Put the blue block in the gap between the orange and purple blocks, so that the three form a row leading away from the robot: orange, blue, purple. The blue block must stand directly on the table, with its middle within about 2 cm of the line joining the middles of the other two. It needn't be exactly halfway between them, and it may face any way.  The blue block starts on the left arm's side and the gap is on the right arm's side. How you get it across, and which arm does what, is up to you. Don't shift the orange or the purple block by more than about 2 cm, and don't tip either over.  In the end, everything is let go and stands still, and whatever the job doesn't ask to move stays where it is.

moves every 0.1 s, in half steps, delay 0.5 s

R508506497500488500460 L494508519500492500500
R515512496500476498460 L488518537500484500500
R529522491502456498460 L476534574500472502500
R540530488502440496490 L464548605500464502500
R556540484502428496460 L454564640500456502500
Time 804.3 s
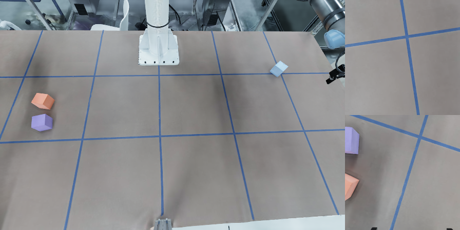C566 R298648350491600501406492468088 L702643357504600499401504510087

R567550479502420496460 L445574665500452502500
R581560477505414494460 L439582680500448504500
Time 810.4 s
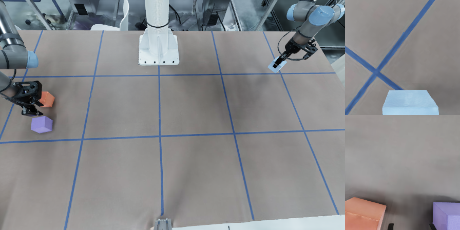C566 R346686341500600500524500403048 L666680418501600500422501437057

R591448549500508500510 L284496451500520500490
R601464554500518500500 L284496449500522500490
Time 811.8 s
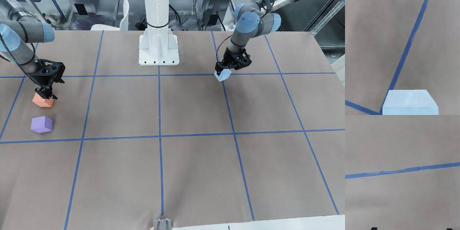C566 R381669359500600500481500402087 L576678396500600500408500462057

R610494559500570500500 L284498449500520500490
R610496557500570500500 L284500449500518500490
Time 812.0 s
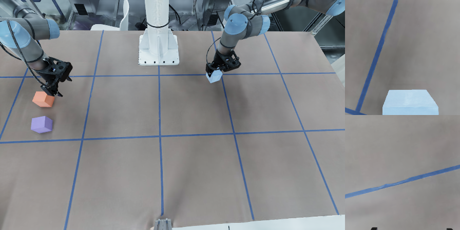C566 R388669363500600500467500406087 L563678393500600500406500466057

R608496557500568500500 L285500447500516500490
R603496554500568500500 L292510450500512500490
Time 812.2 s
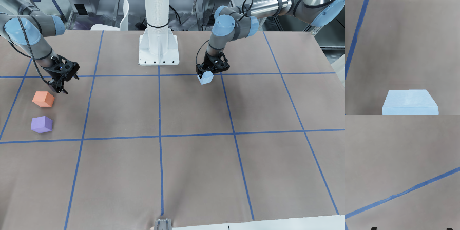C566 R393669366500600500457500410087 L553678391500600500405500469057

R597496551500568500500 L300518451500508500490
R589496546500568500500 L326538458
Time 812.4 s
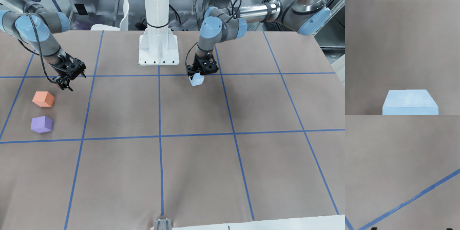C566 R399668369500600500444500417087 L540678388500600500404500473057

R582496544500570500500 L349556465
R570496536500566500500 L390570473
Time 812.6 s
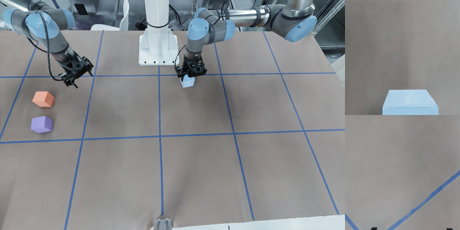C566 R408668373500600500430500429087 L524679384500600500403500478057

R563496533500562500500 L424580481
R551496528500554500500 L455576489
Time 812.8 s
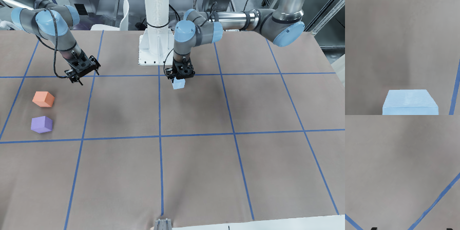C566 R414668376500600500421500439087 L512680381500600500402500479057

R544496523500546500500 L475566493
R530496516500532500500 L486548496
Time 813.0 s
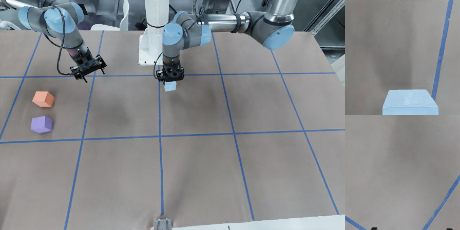C566 R419668379500600500413500451087 L503683379500600500402500480057

R519498510500520500500 L494530499
R511498505500512500500 L496516500
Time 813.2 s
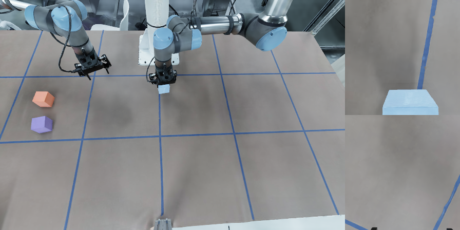C566 R422668381500600500408500461087 L498686378500600500402500480057

R506498503 L498508500
L498504500
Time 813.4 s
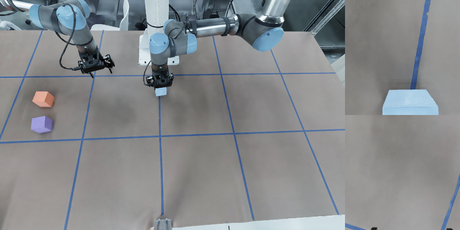C566 R425668383500600500404500473087 L496691377500600500402500480057

hold
L498500498500500500530
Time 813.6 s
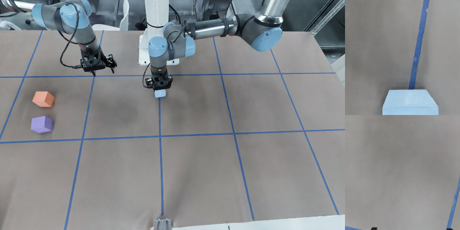C566 R426668383500600500402500478087 L495694377500600500402500480057

L498500498500500500530
L500484498500500500530
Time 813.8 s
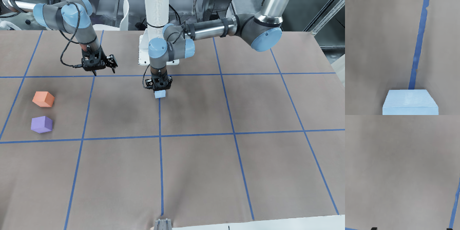C566 R427668383500600500402500480087 L495694377500600500402500480057

L500466500500500500530
L502432500500500500527
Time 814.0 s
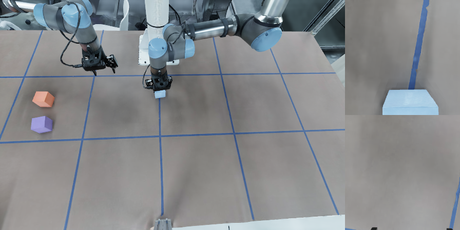C566 R427668383500600500402500480087 L495694377500600500402500480057

L500398498500500500510
R520504500 L530374497
